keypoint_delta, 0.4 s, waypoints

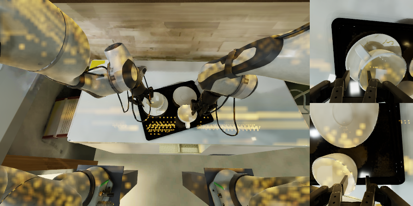R 221 647 254, -22 93 -28, 97 23 1, 41. L -56 643 315, 29 94 -17, 91 -21 36, 40. Camera 709, -1 90 44, 100 1 0

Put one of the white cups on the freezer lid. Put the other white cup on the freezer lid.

R496506503543511503462492502 L501505503467508489539492519
